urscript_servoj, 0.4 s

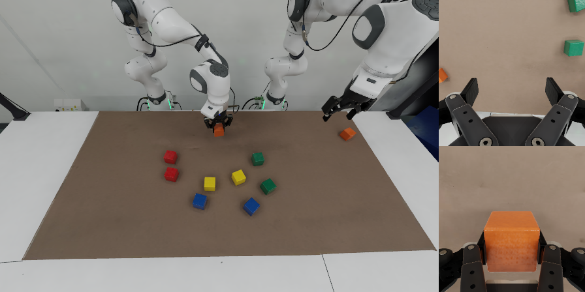R joints 43 6 1 -121 1 126 38, 385 0 93, 0 3 -100, 13 -99 -3, 50. L joints -1 0 -3 -92 1 89 -3, 545 421 335, -5 2 -100, 6 -100 -3, 88. Camera 988 -29 792, -58 4 -81, 3 100 2
servoj([0.7549, 0.1070, 0.0117, -2.1072, 0.0183, 2.2066, 0.6599]) # right
rq_move(110) # right
servoj([-0.0170, -0.0017, -0.0503, -1.5978, 0.0196, 1.5543, -0.0610]) # left
rq_move(0) # left

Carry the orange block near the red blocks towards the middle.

servoj([0.9166, 0.2211, 0.0040, -1.9879, -0.0005, 2.1897, 0.8778]) # right
rq_move(227) # right
